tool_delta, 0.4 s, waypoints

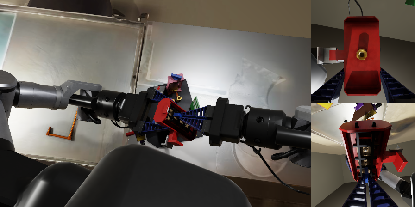R 71 602 116, -86 46 21, -29 -12 -95, 8. L 40 620 122, 92 -31 -25, 30 12 95, 70. Camera 973, 0 97 25, 100 0 0

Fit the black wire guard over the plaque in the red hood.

R501500507500509500492 L500500500500500500460
